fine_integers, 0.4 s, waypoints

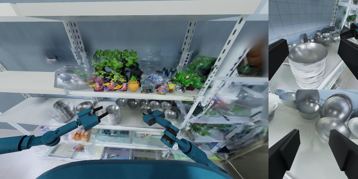R 532 -100 123, 76 37 -53, 46 -88 5, 42. L 471 231 222, 70 -70 -14, -70 -71 1, 72. Base. Camera 58 1 711, 81 0 -58, 1 -100 0
53164,-10008,12327,-25071,-6582,-14154,4209,47113,23056,22218,19060,-7677,16433,7200,0,0,0

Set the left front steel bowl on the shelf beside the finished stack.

56287,-8969,9998,-24931,-8199,-13216,3660,47109,23054,22238,19052,-7657,16428,7200,-1,0,0
